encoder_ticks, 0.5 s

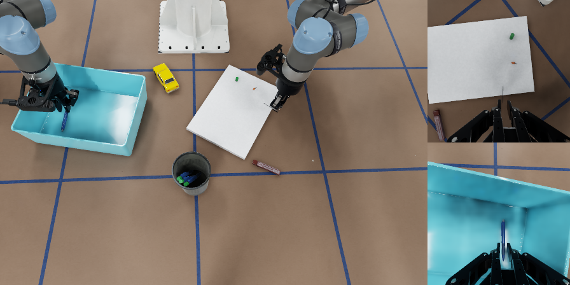R joints 36 -89 110 -76 110 63, 369 -417 36, 0 -9 -100, -3 -100 9, 22. L joints -31 -108 -104 -101 -112 61, 386 265 40, 0 1 -100, -76 65 1, 20. Camera 847 -9 802, -41 7 -91, 6 100 5
2455,1037,3296,1178,3305,2763,22,1690,823,859,902,779,2747,20

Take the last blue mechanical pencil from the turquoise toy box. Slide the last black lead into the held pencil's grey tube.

2453,1038,3287,1188,3303,2766,17,1693,819,872,893,781,2745,20
